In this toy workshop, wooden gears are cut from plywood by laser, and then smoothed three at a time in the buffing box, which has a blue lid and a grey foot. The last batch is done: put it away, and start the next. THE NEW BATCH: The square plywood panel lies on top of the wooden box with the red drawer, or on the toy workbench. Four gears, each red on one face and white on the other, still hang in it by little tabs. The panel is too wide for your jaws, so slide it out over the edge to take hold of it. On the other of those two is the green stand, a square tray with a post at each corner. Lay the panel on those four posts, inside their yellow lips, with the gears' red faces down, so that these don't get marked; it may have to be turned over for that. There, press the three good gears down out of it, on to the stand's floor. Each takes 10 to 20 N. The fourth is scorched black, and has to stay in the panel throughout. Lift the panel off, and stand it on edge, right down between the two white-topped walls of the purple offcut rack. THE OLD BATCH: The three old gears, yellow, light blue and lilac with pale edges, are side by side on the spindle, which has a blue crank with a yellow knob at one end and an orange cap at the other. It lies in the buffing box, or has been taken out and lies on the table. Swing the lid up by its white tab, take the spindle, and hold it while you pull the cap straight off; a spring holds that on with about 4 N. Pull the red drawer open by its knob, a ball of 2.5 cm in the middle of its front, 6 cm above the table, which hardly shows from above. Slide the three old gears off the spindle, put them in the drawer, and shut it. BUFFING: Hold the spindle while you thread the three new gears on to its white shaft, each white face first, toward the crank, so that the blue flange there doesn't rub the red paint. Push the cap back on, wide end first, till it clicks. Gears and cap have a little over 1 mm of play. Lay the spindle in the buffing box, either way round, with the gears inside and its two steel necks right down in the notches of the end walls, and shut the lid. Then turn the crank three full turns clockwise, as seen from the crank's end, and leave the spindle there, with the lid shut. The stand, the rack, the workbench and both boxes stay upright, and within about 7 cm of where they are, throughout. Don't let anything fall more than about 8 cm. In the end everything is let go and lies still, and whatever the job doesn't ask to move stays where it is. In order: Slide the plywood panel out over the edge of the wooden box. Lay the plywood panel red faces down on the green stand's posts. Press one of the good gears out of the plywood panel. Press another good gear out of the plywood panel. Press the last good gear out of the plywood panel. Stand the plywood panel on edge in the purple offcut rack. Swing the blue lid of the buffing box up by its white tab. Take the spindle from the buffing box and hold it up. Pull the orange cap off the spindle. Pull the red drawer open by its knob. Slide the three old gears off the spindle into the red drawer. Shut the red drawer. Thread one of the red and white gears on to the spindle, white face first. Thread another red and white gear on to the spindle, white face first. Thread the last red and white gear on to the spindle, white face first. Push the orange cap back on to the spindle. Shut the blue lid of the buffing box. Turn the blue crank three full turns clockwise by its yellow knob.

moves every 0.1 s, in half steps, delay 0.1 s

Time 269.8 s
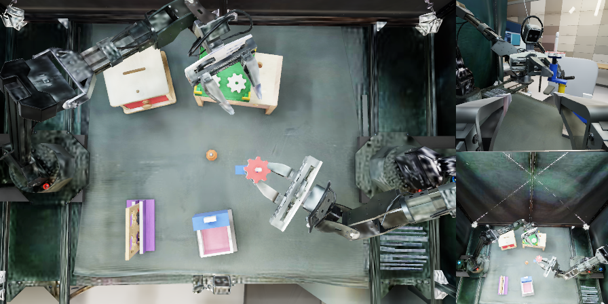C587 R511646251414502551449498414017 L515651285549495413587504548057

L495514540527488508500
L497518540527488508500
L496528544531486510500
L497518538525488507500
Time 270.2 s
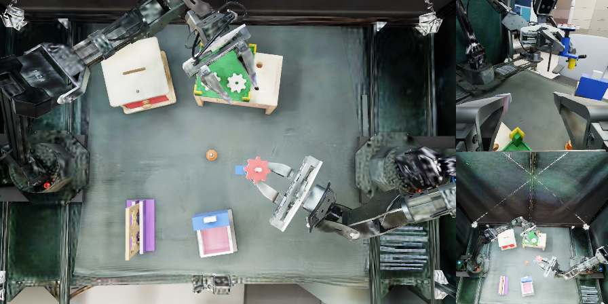C587 R511646251414502551449498414017 L514660293555515417583505556057

L497518542526488505500
L497522538525490507500
L497522536524490505500
L496510528520492503500
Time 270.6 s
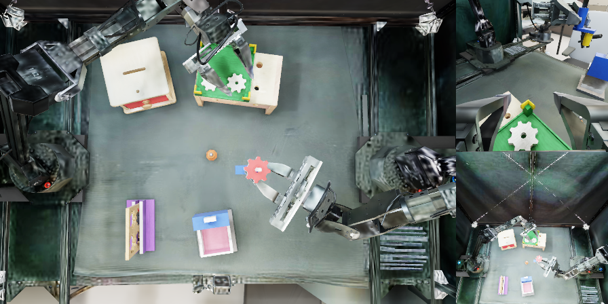C587 R511646251414502551449498414017 L513668299558530424579504562057

L497506520514494500500
L498506514510496499500
L499504510506498497500
L499504506
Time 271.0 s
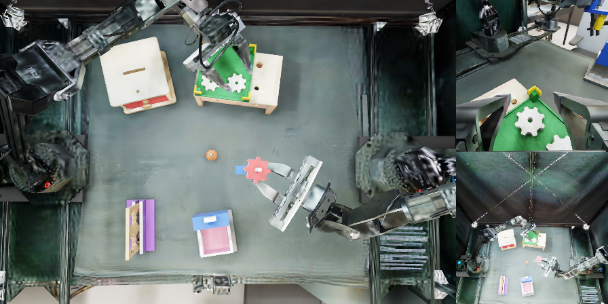C587 R511646251414502551449498414017 L513673302559537428577501564057

L497504508504498499500
L499508508
L499510508
L499510508504498499500
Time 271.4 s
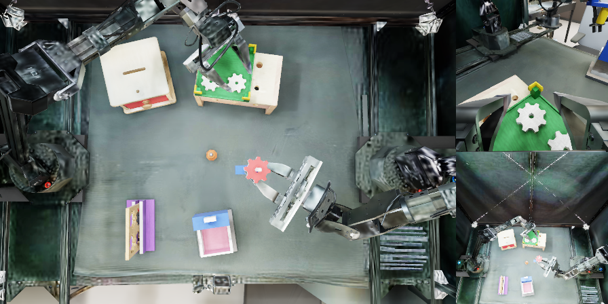C587 R511646251414502551449498414017 L513674303560538429576500565057

L499508506
L499502504
L499496504
L500496502
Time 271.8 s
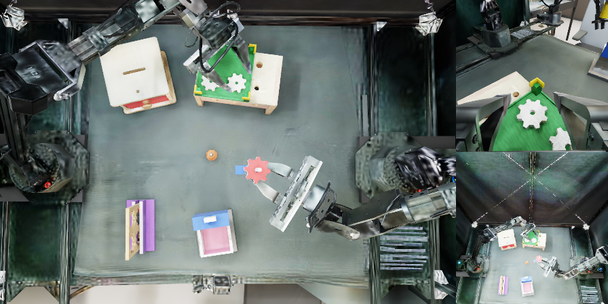C587 R511646251414502551449498414017 L513676303560539430576500565057

L500496502
L500496502
L499496504
L499494504
L499496504
L499494504
L500496502
L500496502
L500494500
L502496500
hold
L500494500
L500494500
L502496500
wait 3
L502496500
L500494500
hold
L500504500
L500508498
L498514498
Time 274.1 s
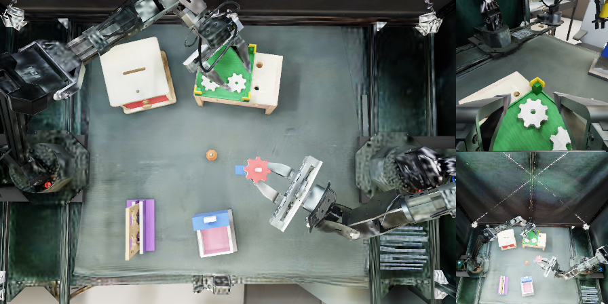C587 R511646251414502551449498414017 L513676304561539431576499565057

L499514496
L501516496
L501518496
L501520496
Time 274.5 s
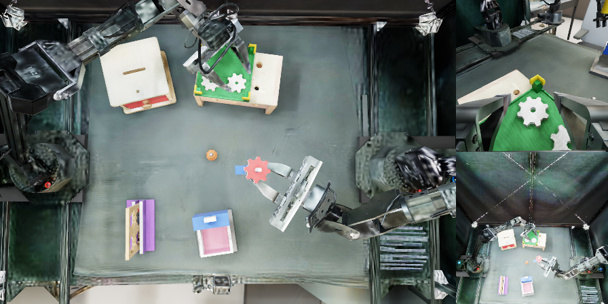C587 R511646251414502551449498414017 L513678304561539431575498566057

L498518498
L499518496
L501522496
L501526496
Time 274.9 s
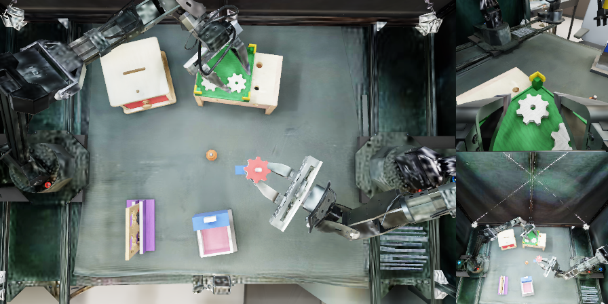C587 R511646251414502551449498414017 L513680304561539431575498566057

L501520496
L499520496
L498522498
L501524496
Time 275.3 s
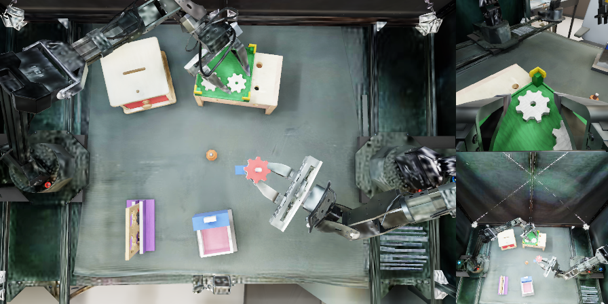C587 R511646251414502551449498414017 L513682304561539431575497566057

L499520496
L499518496
L499522496
L499528496
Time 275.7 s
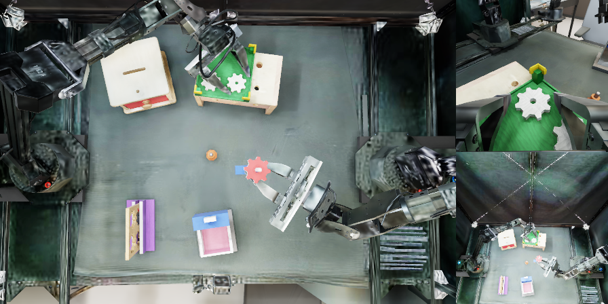C587 R511646251414502551449498414017 L513684304561538431575497566057

L500500500500500500500
hold
L498504500
hold
L500504498500500502460
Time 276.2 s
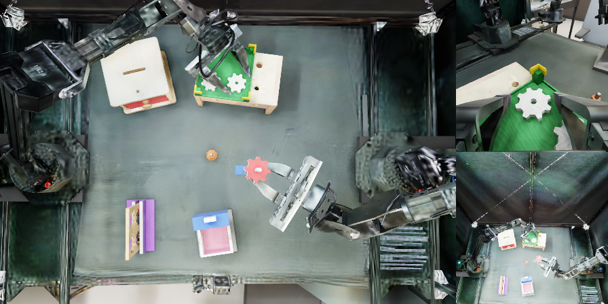C587 R511646251414502551449498414017 L513684304562537431575497566057

L500504500500500500460
L500504500500500500460
L500502498502500500460
L500502500500500500460
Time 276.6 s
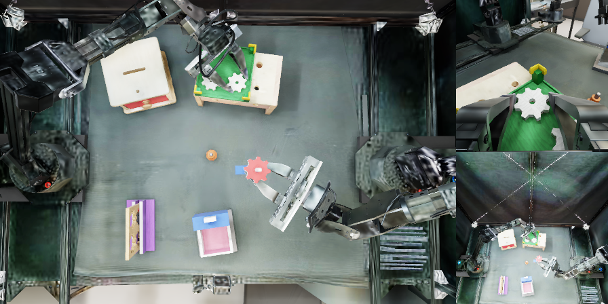C587 R511646251414502551449498414017 L513684304562538431575497566044

L500502498500500500460
hold
hold
hold
L500504498
hold
hold
hold
L498504498
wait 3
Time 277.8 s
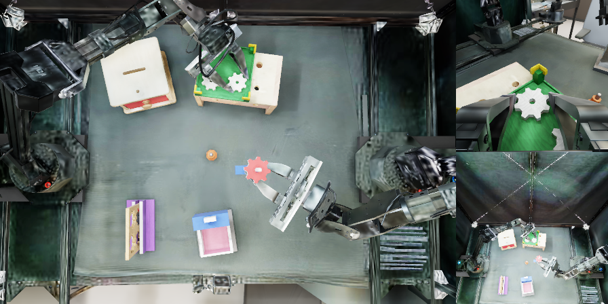C587 R511646251414502551449498414017 L513684304562537431575497566044

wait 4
L498472500
L498442500
L503418494496500503490
L510400487492498503490
L515408474481494508490
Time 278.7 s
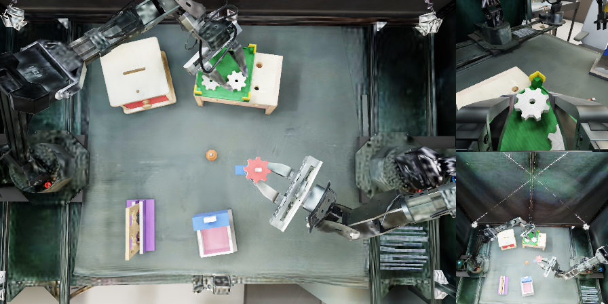C587 R511646251414502551449498414017 L513678304561538431574502567044

L519420464472492513490
L519430462468492514490
L517434466466490516490
L514434470466490516490
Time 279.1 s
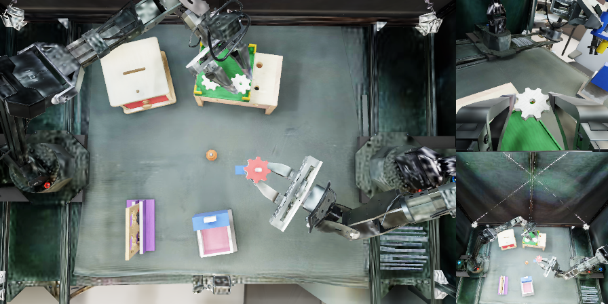C587 R511646251414502551449498414017 L515669299562532428568524569044

L514436472466490516490
L512438473468492516490
L510436473468494516490
L508438473466494516490
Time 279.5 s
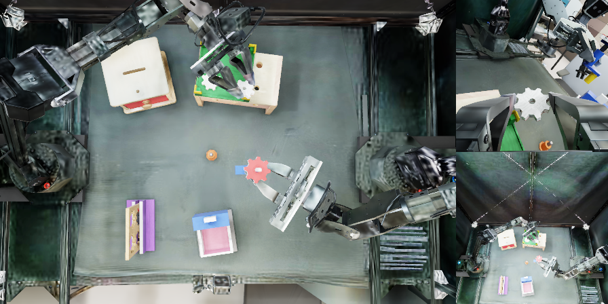C587 R511646251414502551449498414017 L517664295563524426558549565044

L507438475466494516490
L507440477467496518490
L505444474467496518490
L505444474467498518490
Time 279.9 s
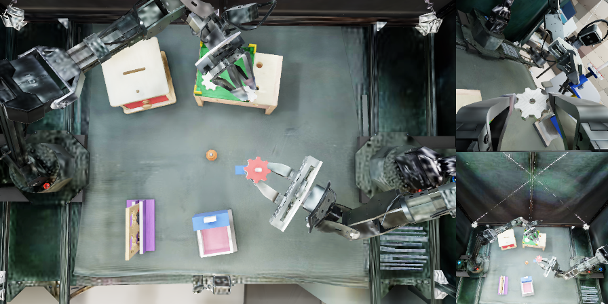C587 R511646251414502551449498414017 L518659292564517425545571554044

L503446476465498518490
L503446476465498518490
L503448478467498520490
L503446476467500520490
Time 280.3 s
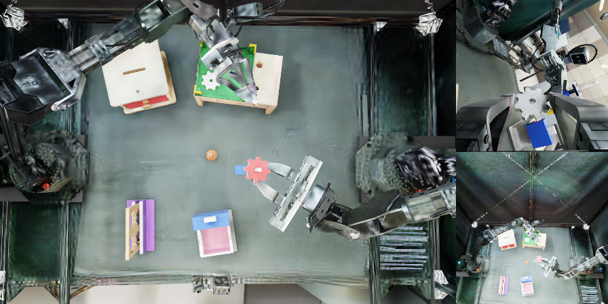C587 R511646251414502551449498414017 L519654289564509424531587537044

L501448476467502520490
L501450476467502520490
L501450478467502520490
L499450480467502520490
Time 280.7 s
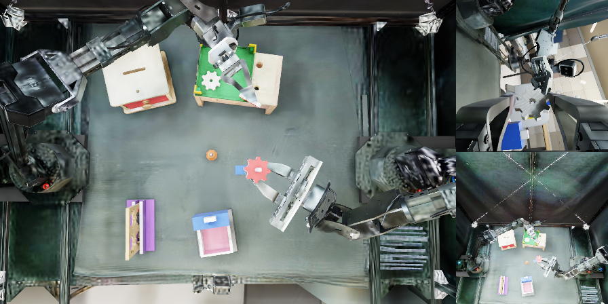C587 R511646251414502551449498414017 L519650286564503423515597516043

L499450478467504520490
L499452478467504520490
L497454477467506522490
L497454477465506522490
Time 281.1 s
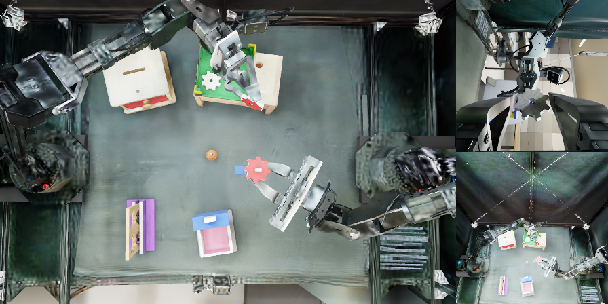C587 R511646251414502551449498414017 L519645284564497423499600495043

L497456479467506522490
L497458479467508522490
L497458479467508522490
L495458479467508522490
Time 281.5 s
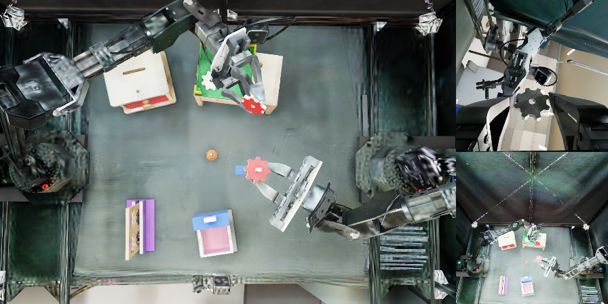C587 R511646251414502551449498414017 L519642282563491423481595473044

L497458477467510522490
L495458477467510522490
L495458479467510522490
L495458479467512524490
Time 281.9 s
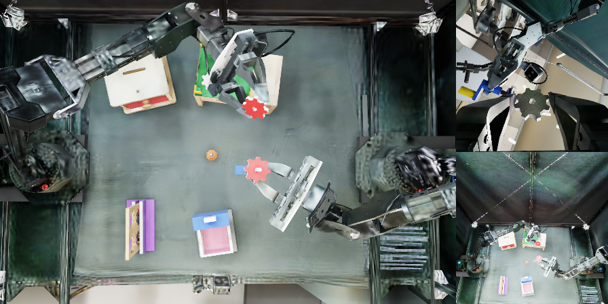C587 R511646251414502551449498414017 L519638279561484423465582455044

L495458477467514524490
L495458477469514522490
L493458477469514522490
L493458477469516522490
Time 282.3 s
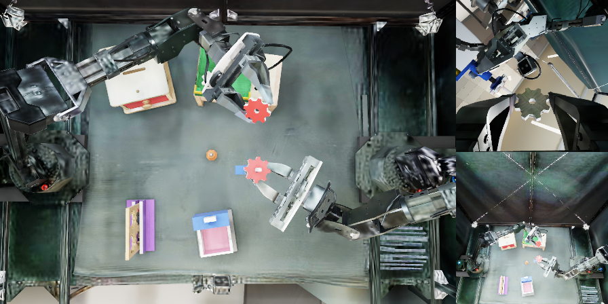C587 R511646251414502551449498414017 L519634276560479422448564443044

L493458479469516524490
L493458477469518524490
L493458477469518522490
L493458475469518522490
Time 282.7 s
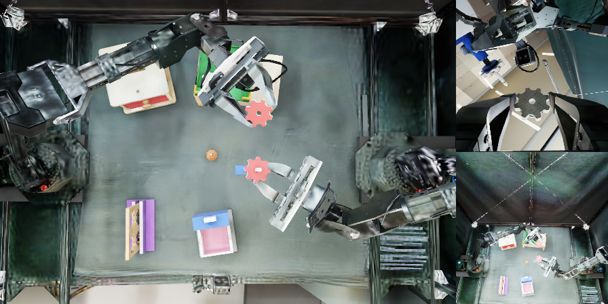C587 R511646251414502551449498414017 L519630274557474422434541438044

L493458475469520524490
L491454473469522522490
L493456475471522522490
L492454471471524522490
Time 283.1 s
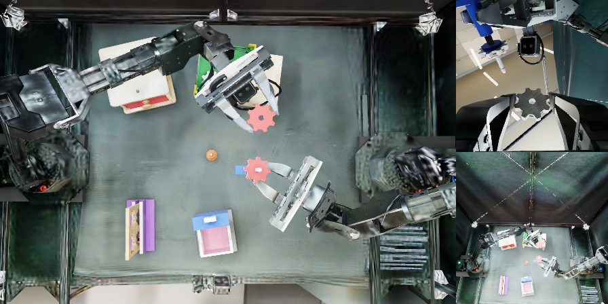C587 R511646251414502551449498414017 L519626270553468422422517440043

L492454465473524523490
L491454444483522510490
L491458430494520499490
L491466428499518496490
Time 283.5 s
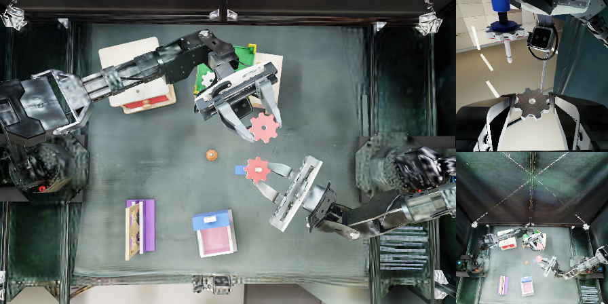C587 R511646251414502551449498414017 L519622264548463420414499449043

L492470438499516494490
L491470459499512494490
L492478471499508494490
L493486477499506496490
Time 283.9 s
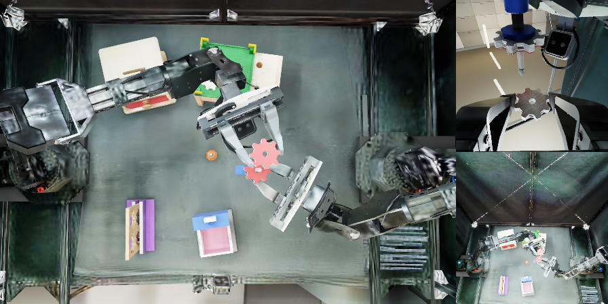C587 R511646251414502551449498414017 L519620255542463417411500455043

L493492479499506496490
L493496479498506498490
L494500481
L494502483498506500490
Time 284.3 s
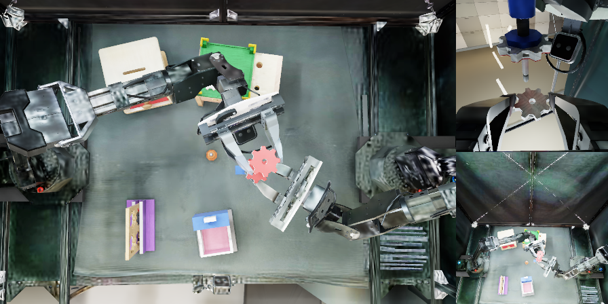C587 R511646251414502551449498414017 L518621252540463416410500457043

L494502483
L496502485
L497500490
L497498494
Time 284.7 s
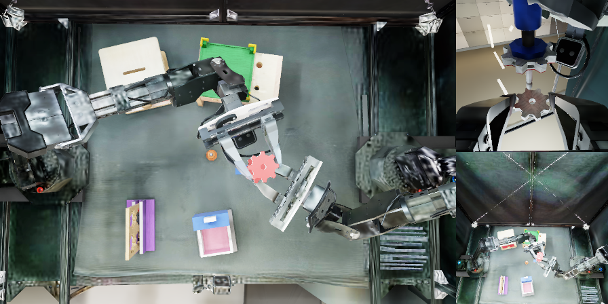C587 R511646251414502551449498414017 L518622250539463416409500458043

L497494496
L497496496
L497494496
L497496496
L497494496
L497492496
L497492496
L497494496
L497494496
L497492496
L497494496
L497494496
L497492496
L497494496
L497494496
L497492496
L497494496
L497494496
L497492496
L497494496
L497494496
L497494496
L497492496
L497502496
L497506494
L495508493496502499490
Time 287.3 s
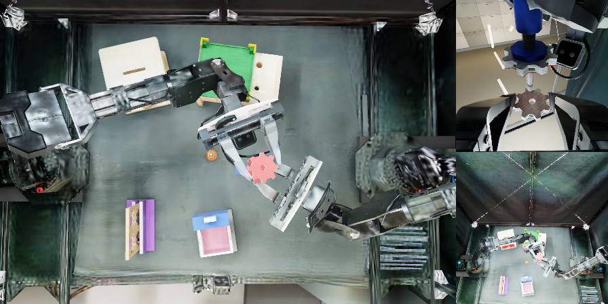C587 R511646251414502551449498414017 L518623250539463416409500458043

L497514494
L497512494494500499490
L497512496
L497504496
